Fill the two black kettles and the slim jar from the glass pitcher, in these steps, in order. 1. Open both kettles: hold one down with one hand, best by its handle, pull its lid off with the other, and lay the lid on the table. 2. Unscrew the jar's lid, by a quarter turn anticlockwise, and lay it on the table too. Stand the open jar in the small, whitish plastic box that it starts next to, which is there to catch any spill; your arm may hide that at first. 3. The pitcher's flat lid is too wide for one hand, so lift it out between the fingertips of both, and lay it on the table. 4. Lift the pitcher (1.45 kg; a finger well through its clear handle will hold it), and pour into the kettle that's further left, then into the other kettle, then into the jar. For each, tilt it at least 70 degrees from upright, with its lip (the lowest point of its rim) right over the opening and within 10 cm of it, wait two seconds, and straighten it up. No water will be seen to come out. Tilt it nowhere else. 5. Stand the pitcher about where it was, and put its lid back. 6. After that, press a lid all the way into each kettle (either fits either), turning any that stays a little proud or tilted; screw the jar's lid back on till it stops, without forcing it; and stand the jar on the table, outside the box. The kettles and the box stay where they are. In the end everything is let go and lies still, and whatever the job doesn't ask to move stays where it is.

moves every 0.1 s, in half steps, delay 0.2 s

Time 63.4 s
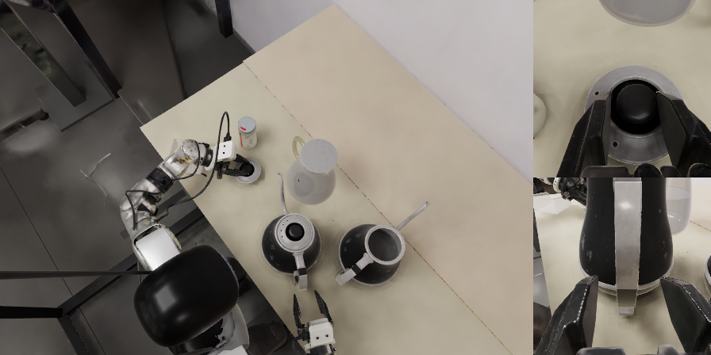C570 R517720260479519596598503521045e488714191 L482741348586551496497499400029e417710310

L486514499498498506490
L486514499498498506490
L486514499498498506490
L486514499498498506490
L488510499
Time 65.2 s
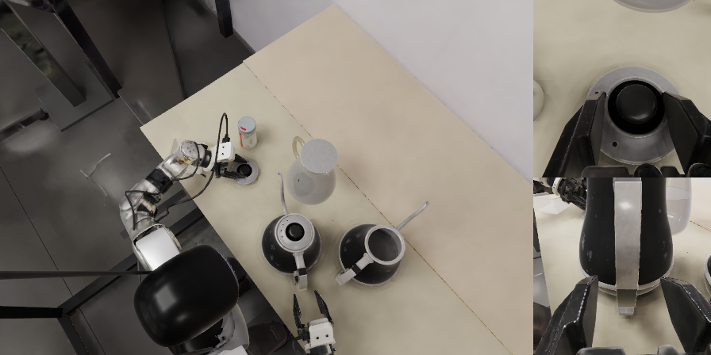C570 R517720260479519596598503521045e488714191 L480743348584554497498498400039e417709310

L491424481498510499500
L495440484498508499500
L509442474498514499500
L521440461497520500500
L526432452498526503500
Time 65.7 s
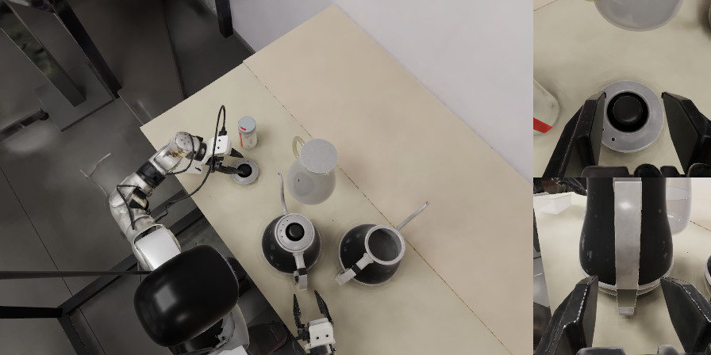C570 R517720260479519596598503521045e488714191 L478731346583556494493499400039e413703312

L519452464497518500500
L519454464496518499500
L523446459495520496500
L527434453497526498500
L518456466496518499500
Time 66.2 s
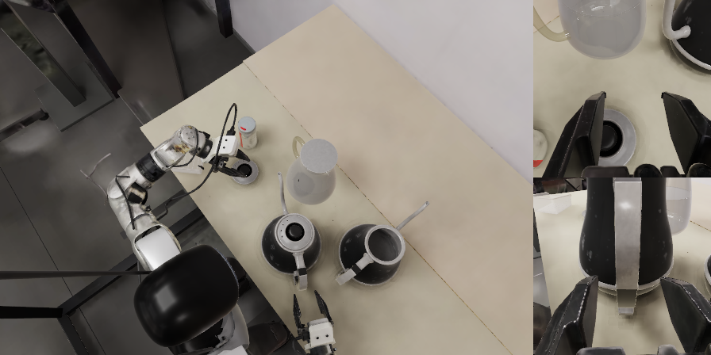C570 R517720260479519596598503521045e488714191 L483719339580557481477499403039e414697316

L520460463492518497500
L524460453491520496500
L532448444490524493500
L521468458492518497500
L523478455490518497500
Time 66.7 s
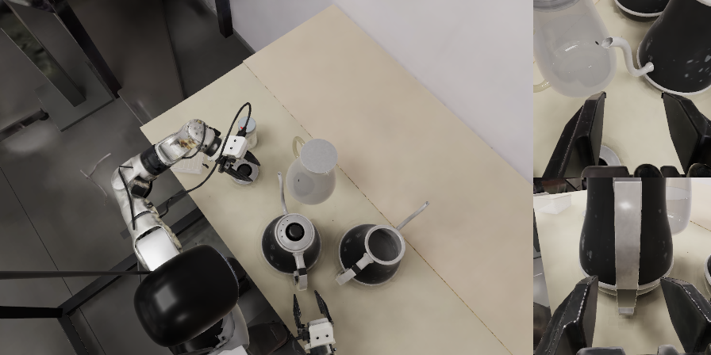C570 R517720260479519596598503521045e488714191 L489707330577554467461499408039e418692320

L530478445489520494500
L540472433489524492500
L526486452491516496500
L527498450491516498500
L533504442493518500500
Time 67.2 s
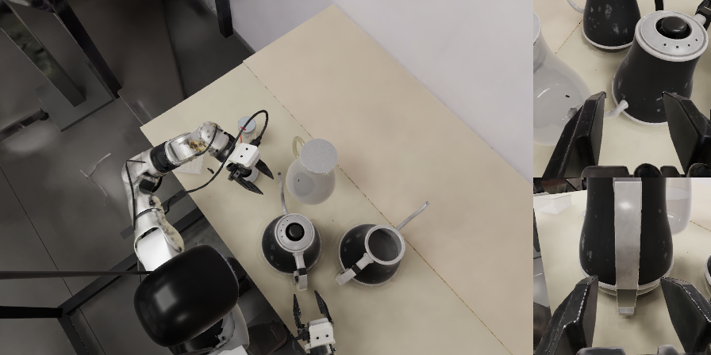C570 R517720260479519596598503521045e488714191 L496700318574549453447499415039e425690323

L540500433495522496500
L528508449494516501500
L524512458496512502500
L523512462498510503500
L520510463499510502500
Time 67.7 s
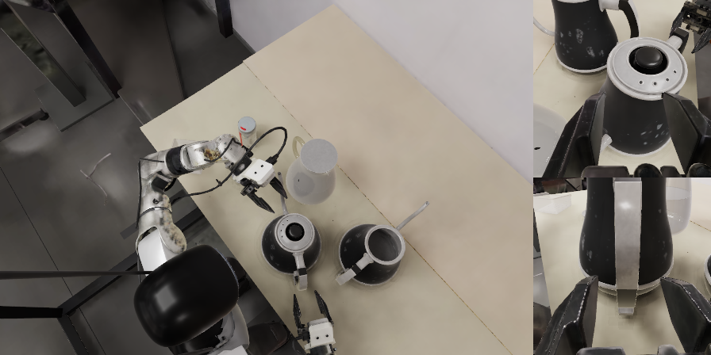C570 R517720260479519596598503521045e488714191 L503699307568546443436498423039e432692325

L518510469499508502500
L515508476
L514504481500504500500
L512504484500504500500
L512502484
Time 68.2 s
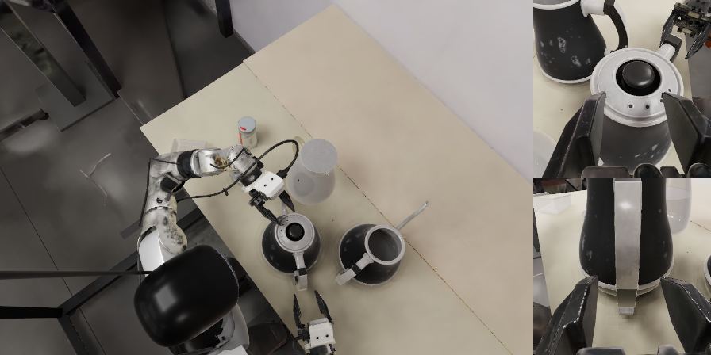C570 R517720260479519596598503521045e488714191 L507701300564547439431498427039e437694326

L512504484500504500500
L512502484500506500500
L510502487
L506502495
L506500499
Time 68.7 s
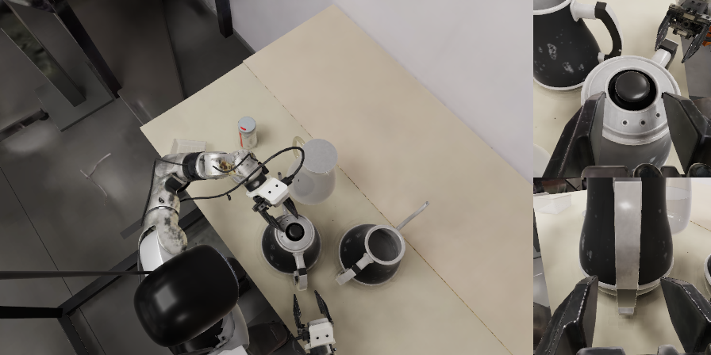C570 R517720260479519596598503521045e488714191 L509702297561547436429498430039e440694326

L506498499
L506498499
L504498501
hold
hold
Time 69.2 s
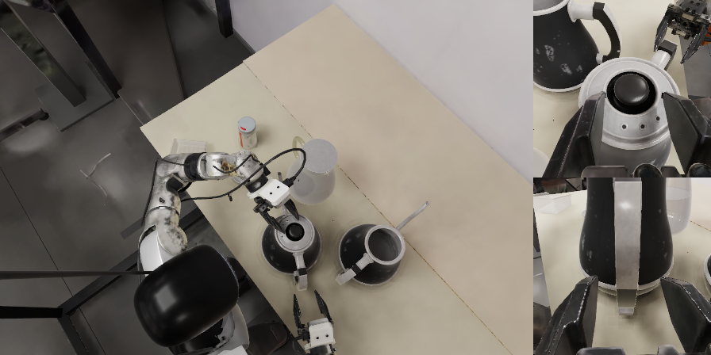C570 R517720260479519596598503521045e488714191 L509702296560547436428497430039e441694326

hold
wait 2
R495504514 L510500487
R493506527 L518502476
R493506522 L514504478
R492506524 L505510486
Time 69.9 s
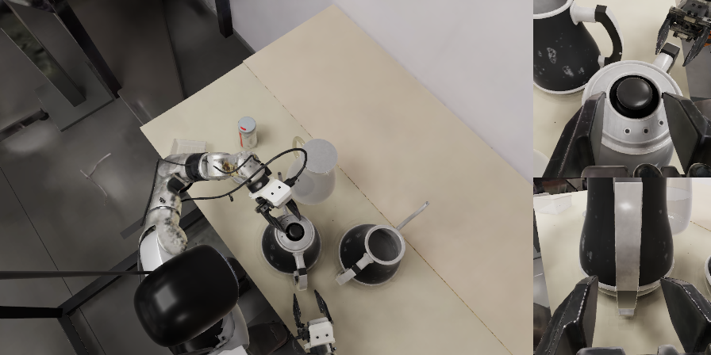C570 R517720261478519596598504521045e488714191 L511701295561546436428498430039e442695326

R492508524 L502510491
R491506526 L500510490
R493506517 L499508494
R492504514 L498508496
R494502515 L497508498
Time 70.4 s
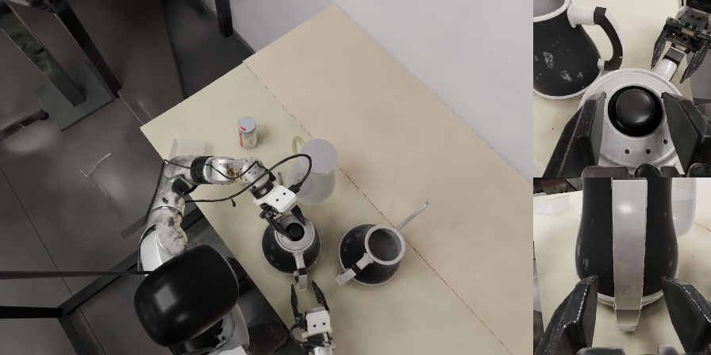C570 R516721266478519596598504521045e490716193 L513703293561547437429498430039e445696325

R494502518 L496510499
R493504520 L497510500
R493504517 L497510500
R493502512 L497506500
R495500506 L497504500
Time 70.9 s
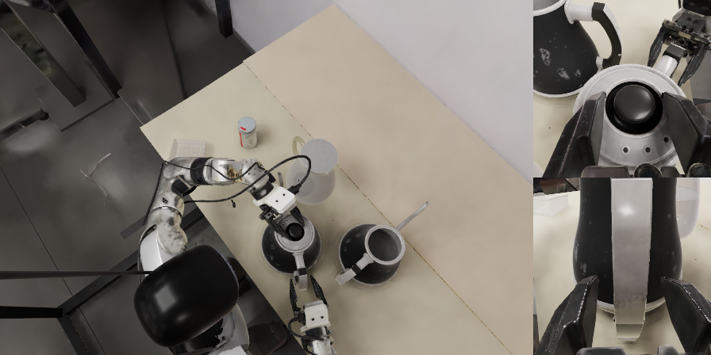C570 R515722269478519596598504521045e490717195 L512704293561547436429498430039e444697325

R496500505 L497504500
R496498505 L497504500
R498498503501500498460 L497504500502500501462
R496498502501500498460 L497504500500500500462
R496500502501500498469 L496504499499500502472
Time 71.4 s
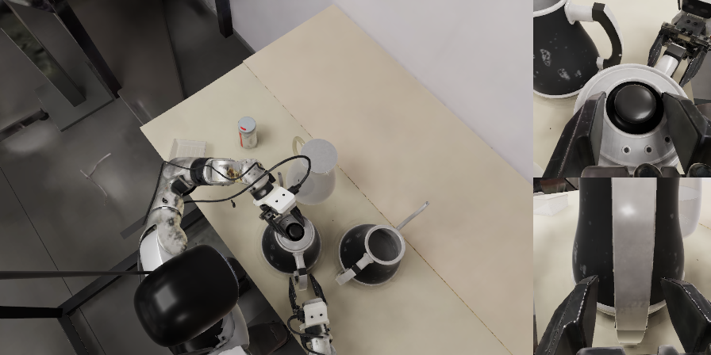C570 R515722270478519596598504521038e491717195 L513704293562546436429498430034e444697325

R499500502502500501482 L496504499500500503472
R499500502502500501482 L497504498500500503472
R499500502502500501482 L497504498
L497504498
L497504498
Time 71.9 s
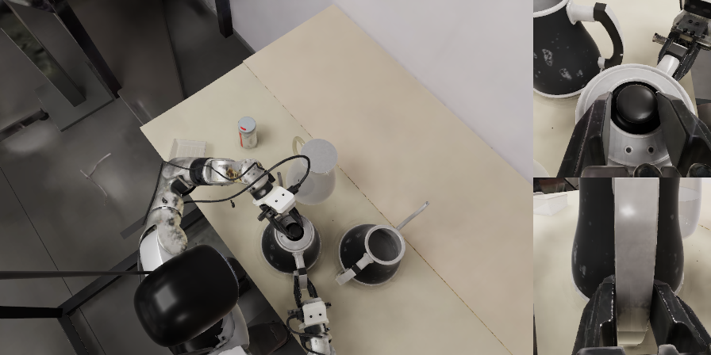C570 R514722270479519596598503521018e490718195 L513704293562546437429499430029e444697325

L497504498
L497504498
L497504498
L498504496
L498504496
L497504498
R500502497493500500490 L498490499
R499502494488500499490 L497476500
R500504493486500499490 L498464503
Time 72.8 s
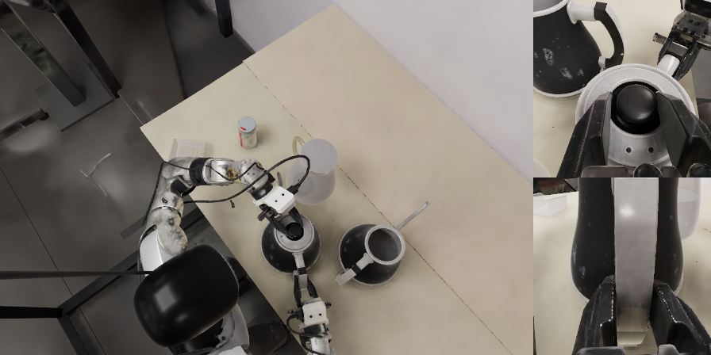C570 R514722270479519596598503521018e490718195 L512704293562547437429499429029e444697325

R503506492487502498490 L500452503
R507508490490502497490 L503444500496502492490
R509510492491504498490 L506440499497502488490
R509514492490504500490 L507440498498502486490
R509512492492504501490 L507450500501502486490
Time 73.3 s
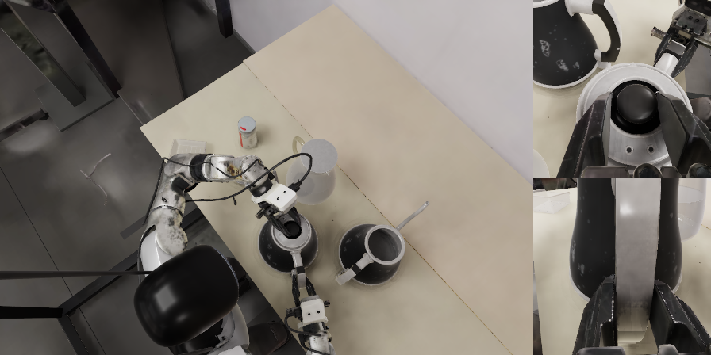C570 R513721271478522595597503522018e492717195 L511702294559551437430493429029e446693326

R505504494 L502478501
R504504495 L502478501
R502504497 L503474500
R502502501 L504474498
R502500504502500501490 L504474498
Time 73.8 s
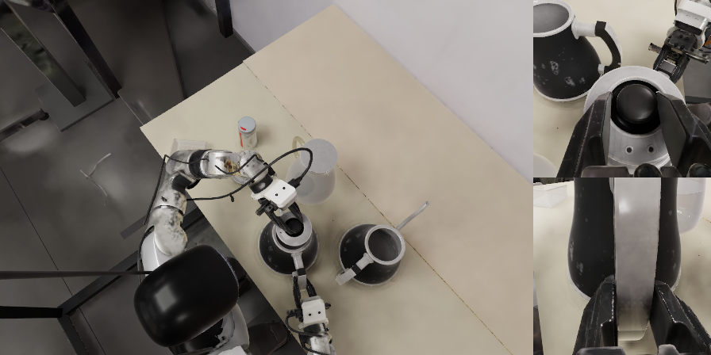C570 R514722270479525594598503521018e492716194 L512695294560549437429498430029e447690327

R501500506 L504478498
L504484498
L504488498
L504488498496500495490
L504486498498500493490
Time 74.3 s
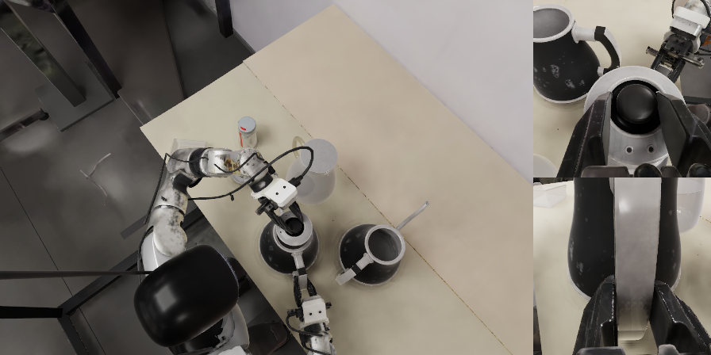C570 R514722270479525594598504521018e492716194 L511693293560549437429497430029e448689327

L504488498498500493490
L503490500
L503494500
hold
hold
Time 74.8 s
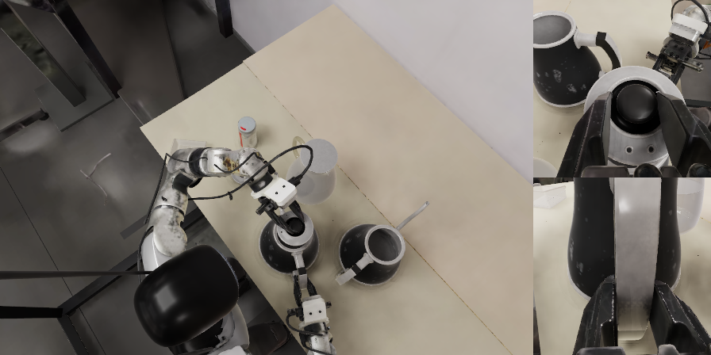C570 R514722271479525595598504521018e492716195 L512691293561547436429498430029e448689327

hold
hold
R500500500500500500528 L505500469496504495490
R500500500500500500529 L511498441491508488490
R501498498501500498522 L512500420488510486490
R501498498501500498505 L507498420494510485490
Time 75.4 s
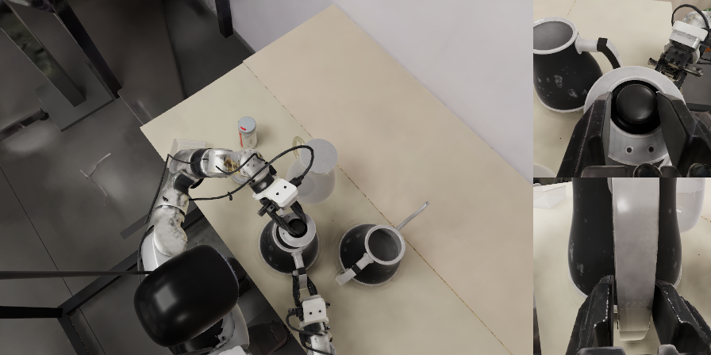C570 R514723271479525595598505521032e492717195 L513691290562544435428499431029e450690326

L501496418499512484490
L496496418504514485490
L496500445503510490490
R504496481 L493508445506508495490
R507494463 L496512435509508492490
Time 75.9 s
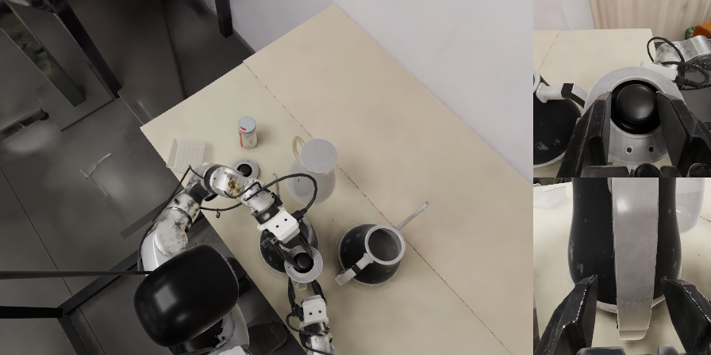C570 R514722270479524595598504521045e492716194 L515689272560533427422505437029e460697322

R511490451 L493512415510514490490
R510488470 L495514446509508494490
R518488469501502498500 L496522448510506497490e525494486
R526488465 L500532440512504497490e530496480
R534488453501504498500 L498534419512508497490
